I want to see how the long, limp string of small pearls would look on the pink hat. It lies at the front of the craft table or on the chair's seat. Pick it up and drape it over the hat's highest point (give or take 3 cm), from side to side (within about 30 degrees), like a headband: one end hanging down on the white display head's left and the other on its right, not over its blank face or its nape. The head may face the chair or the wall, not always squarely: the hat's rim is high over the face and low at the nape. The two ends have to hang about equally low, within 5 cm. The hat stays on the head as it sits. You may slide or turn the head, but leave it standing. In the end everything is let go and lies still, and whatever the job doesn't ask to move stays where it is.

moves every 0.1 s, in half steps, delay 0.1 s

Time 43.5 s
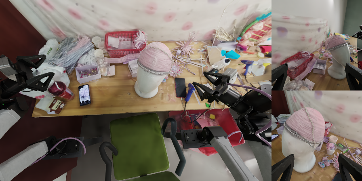C569 R570601305436519575576499565069 L420590309581487557557497418090

hold
hold
hold
hold
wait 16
done
